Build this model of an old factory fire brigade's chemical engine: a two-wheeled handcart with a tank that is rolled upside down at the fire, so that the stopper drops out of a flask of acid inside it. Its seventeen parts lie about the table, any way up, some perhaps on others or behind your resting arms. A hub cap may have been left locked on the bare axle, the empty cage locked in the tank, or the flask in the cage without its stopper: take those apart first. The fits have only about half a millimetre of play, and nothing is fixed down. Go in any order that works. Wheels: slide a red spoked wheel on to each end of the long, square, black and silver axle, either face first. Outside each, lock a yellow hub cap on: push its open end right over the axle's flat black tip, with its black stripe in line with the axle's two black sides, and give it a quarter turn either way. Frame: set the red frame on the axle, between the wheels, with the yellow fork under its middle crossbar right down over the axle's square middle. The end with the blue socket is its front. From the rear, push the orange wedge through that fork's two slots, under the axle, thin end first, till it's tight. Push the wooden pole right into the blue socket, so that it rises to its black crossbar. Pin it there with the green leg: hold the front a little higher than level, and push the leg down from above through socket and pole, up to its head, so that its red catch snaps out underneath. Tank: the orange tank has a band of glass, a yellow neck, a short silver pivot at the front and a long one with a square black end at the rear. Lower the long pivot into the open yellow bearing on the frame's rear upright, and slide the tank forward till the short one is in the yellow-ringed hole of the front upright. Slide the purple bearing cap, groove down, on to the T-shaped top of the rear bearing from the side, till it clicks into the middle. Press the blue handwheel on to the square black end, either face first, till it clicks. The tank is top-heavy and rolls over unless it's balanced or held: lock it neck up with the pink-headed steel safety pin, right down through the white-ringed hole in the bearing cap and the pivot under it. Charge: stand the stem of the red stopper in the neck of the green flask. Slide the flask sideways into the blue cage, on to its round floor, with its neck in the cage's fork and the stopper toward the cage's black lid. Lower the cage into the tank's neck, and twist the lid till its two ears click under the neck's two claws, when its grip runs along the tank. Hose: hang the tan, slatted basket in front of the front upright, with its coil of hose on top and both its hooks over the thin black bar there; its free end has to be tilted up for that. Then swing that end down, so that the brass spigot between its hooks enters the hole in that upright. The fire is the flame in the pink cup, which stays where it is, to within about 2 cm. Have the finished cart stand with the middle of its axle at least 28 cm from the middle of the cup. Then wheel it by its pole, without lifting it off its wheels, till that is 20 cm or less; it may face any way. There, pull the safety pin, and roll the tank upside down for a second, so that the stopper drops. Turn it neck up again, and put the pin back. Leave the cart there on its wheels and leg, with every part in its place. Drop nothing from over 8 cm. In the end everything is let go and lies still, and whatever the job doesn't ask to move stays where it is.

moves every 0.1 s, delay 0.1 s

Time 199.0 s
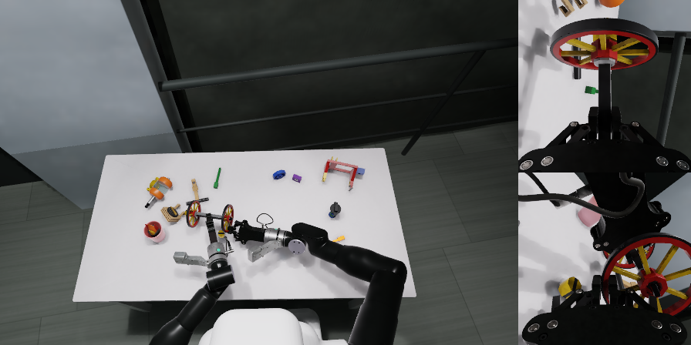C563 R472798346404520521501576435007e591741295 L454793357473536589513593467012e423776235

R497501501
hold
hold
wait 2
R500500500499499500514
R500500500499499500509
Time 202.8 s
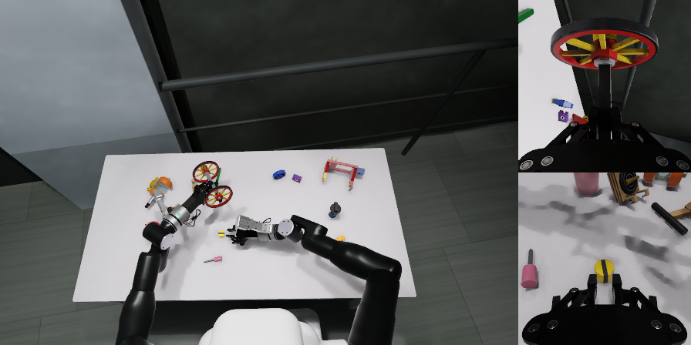C563 R472810347414550514485501401024e588742296 L457774382555520581502597474012e411769250

R496507501499501500515 L498501498502503498490
R496507501 L497500499503503498490e511506500
R498505500 L498499499502502499490e511506501
R500503500
R500502500
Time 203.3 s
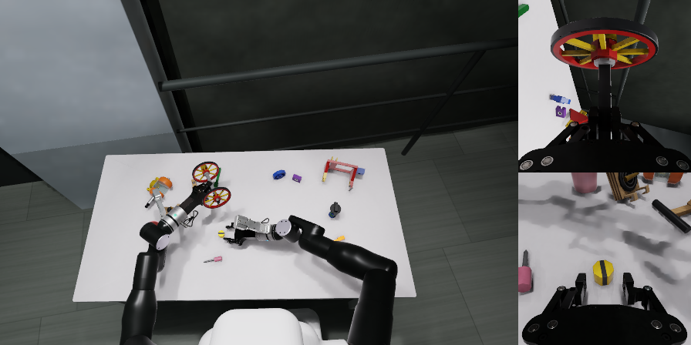C563 R470812347414550514484500401039e586743297 L457775381559517579504597476012e413770250

hold
hold
R500502500
hold
hold
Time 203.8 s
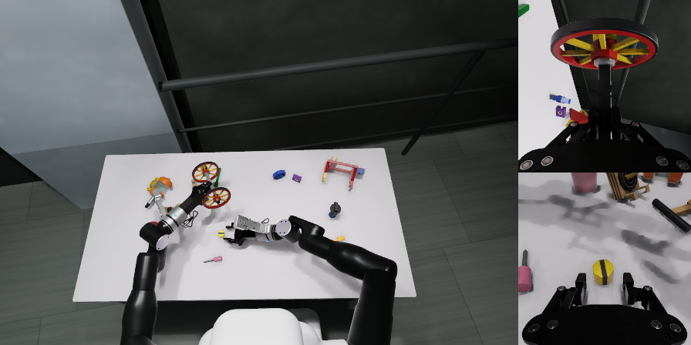C563 R470812347415550514484500401039e585743297 L457775381559517579504597477012e413770250

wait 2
R497503501
R493505501
R491505501
R491504501
R493504501
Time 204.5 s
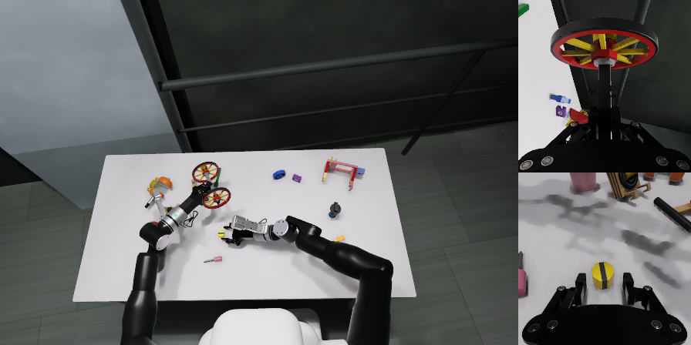C563 R467814347415550514484500401039e583745297 L457774381559517579504597477012e413770250

R494503501
R494503501
R494503501
R494503501
R497502501500499500470
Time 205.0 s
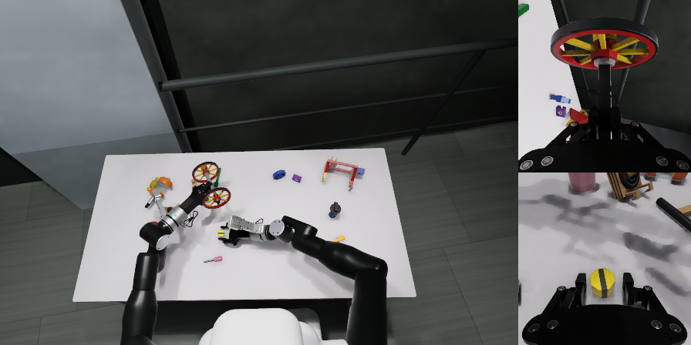C563 R464816348415550514483500401039e580746298 L457774381559517579504597477012e413770250

R499500500500499500470
R500500500500500500481
R500500500501500500485
R500500500501500499485
R500500499500500499485
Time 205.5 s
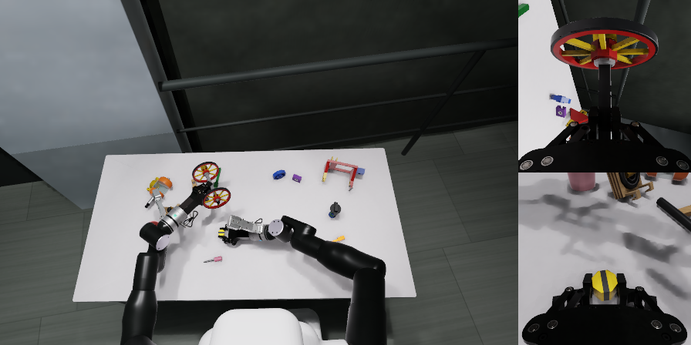C563 R464816348415550514484500401025e579746298 L457774381559517579504597477012e413770250

hold
hold
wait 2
R500493501
R499487501
R500475501501500502490
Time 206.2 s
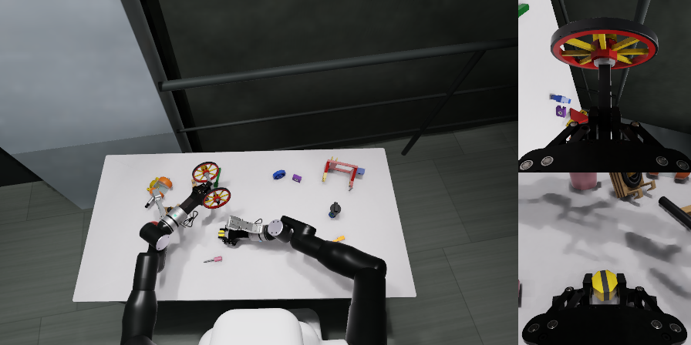C563 R464814347415551514484500401025e581745298 L457774381559517579504597477012e414770250

R503468500502500503490 Le510505501
R514467498506498507490 Le512506501
R521469495509497510490
R520483496506498506490
R520485494507498506490
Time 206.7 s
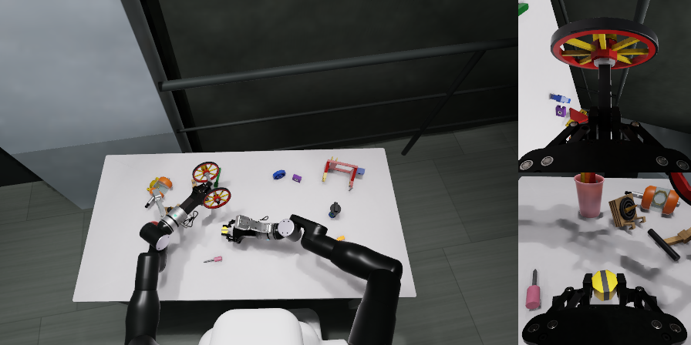C563 R470801346410541515487507401025e591741295 L457774381559517579503597477012e416772250

R523478493510496509490 Le512505502
R523484495508497507490 Le513506502
R524484494510496505490
R525479492512495506490
R523483495510496505490e517497486
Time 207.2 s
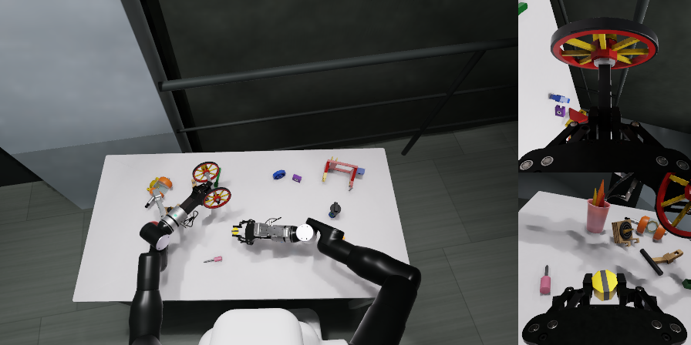C563 R482790342404526513493525403025e601738290 L457774381559516579504597477012e419773251

R523484494510495503490e516496486
R525479492513494503490 Le511504502
R521483495511496503490 Le511504502
R521483495511495501490
R525480493513493500490
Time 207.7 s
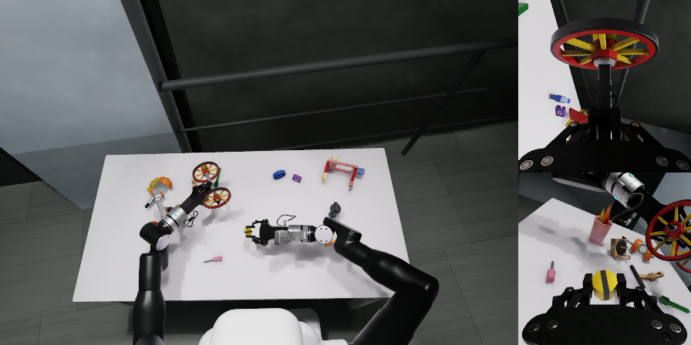C563 R493783338402519508501543410025e609734284 L457774381559517579504597477012e421774251

R520482497510496501490
R520482497511495499490 L507503496498500499490
R524479493515492498490 L515505491495499498490
R519483499511495499490 L513503492497500499490e516507495
R515486498508496498490 L520504488496500498490e521508492
